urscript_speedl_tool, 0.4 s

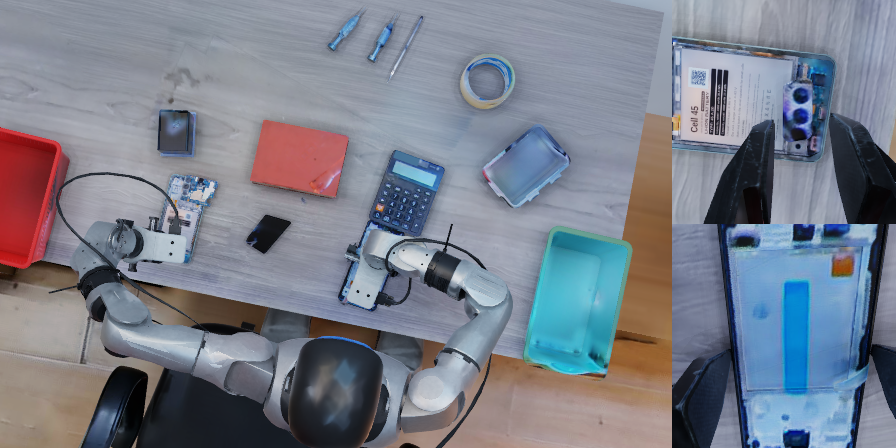R 68 1486 0, -6 98 -16, -93 0 37, 73. L -309 1454 32, 34 94 -6, -13 -1 -99, 25. Camera 1498, 0 100 5, 100 0 0

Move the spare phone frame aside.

speedl(in_tool([0.027, 0.000, -0.012, -0.01, 0.02, 0.02]), a=5) # right
rq_move(63) # right
speedl(in_tool([0.000, 0.000, 0.000, 0.00, 0.00, 0.00]), a=5) # left
rq_move(176) # left
